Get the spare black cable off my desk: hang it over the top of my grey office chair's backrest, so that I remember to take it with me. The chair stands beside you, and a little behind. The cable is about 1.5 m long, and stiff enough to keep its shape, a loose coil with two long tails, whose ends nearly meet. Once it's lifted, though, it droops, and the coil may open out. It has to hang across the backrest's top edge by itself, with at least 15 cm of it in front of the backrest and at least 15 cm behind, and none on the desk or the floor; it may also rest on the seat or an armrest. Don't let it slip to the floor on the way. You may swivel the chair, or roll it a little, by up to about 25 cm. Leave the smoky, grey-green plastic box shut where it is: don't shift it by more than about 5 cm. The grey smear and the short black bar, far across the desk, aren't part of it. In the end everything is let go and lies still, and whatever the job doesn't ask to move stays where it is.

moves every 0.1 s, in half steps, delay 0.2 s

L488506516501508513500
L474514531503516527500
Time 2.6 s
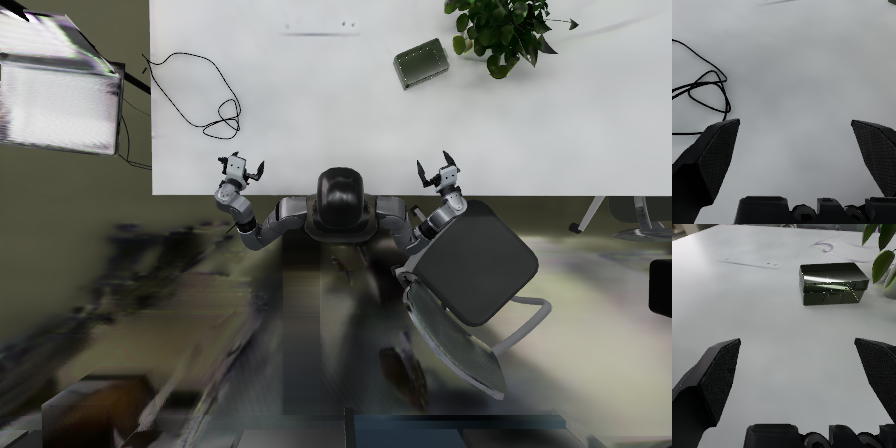C592 R573792296466529589594504535082e559794226 L432792296529558576594498467082e435790231

L461520543504524540495
L457524544502526544495e475474511
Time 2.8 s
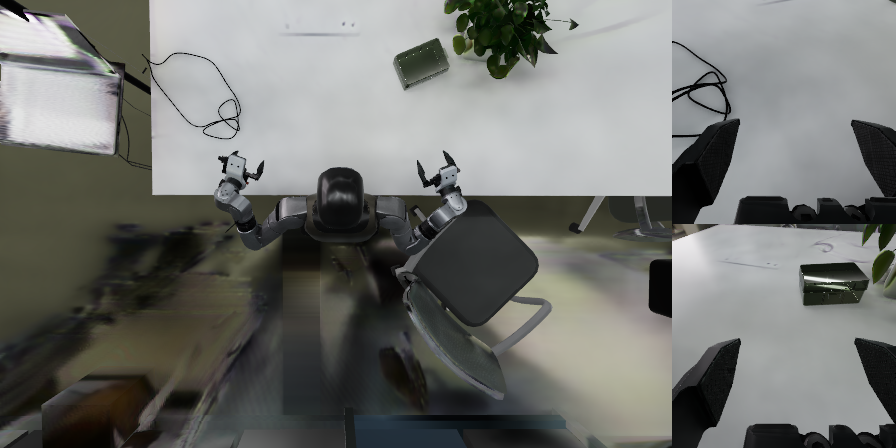C592 R573792296466529589594504535082e559794226 L432793298529559576593501464082e435790232

L454526544503528545492e474472513
L454526541503530545494
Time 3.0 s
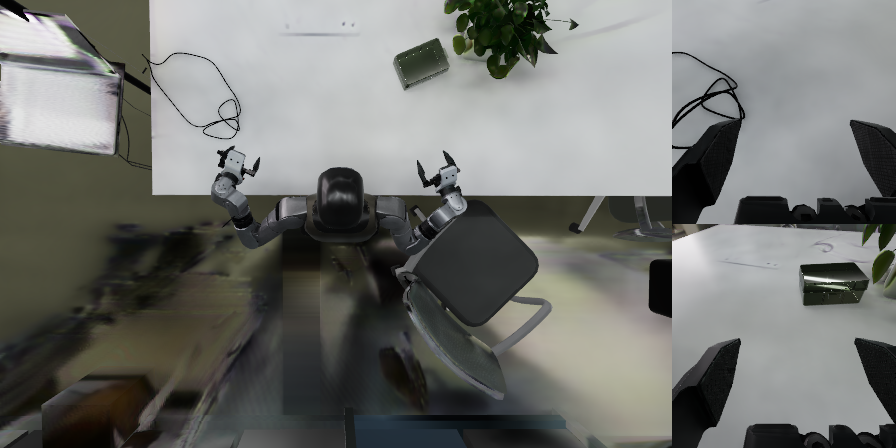C592 R573792296466529589594504535082e559794226 L427795302526562574589515456078e433787233

L453524540506530546492
L454522539505532547495
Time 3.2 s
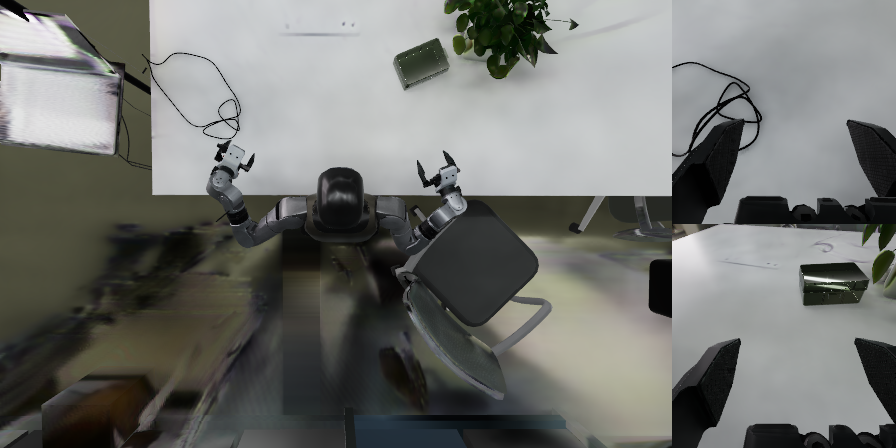C592 R573792296466529589594504535082e559794226 L424797305525565572584523450074e431786234

L454520536506532548493
L454520536506532548495
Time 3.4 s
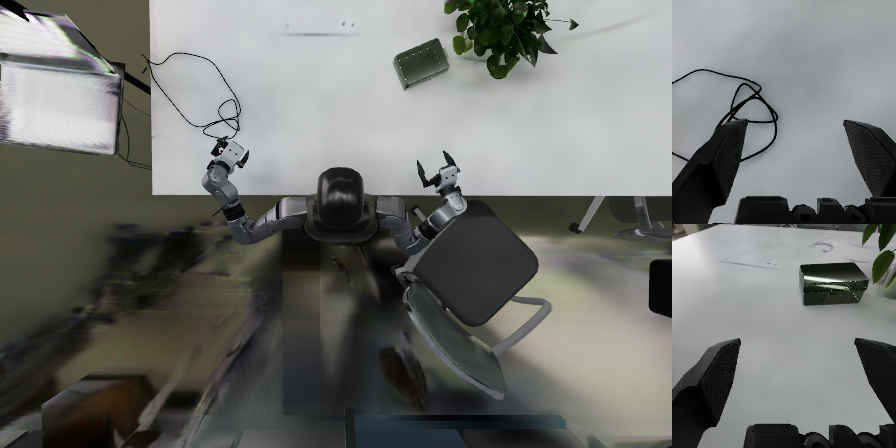C592 R573792296466529589594504535082e559794226 L419800309522567571572537442069e429784237

L456518534505530547492
L457518536505530547494
